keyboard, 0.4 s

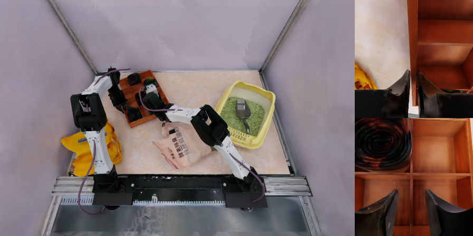R -170 827 559, -36 55 76, 90 -1 43, 42. L -347 827 533, -4 100 4, 90 2 43, 7. Camera 874, -3 87 50, 100 4 0

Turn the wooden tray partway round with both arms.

R> f1 x42 L> d1 f1 w1 x7
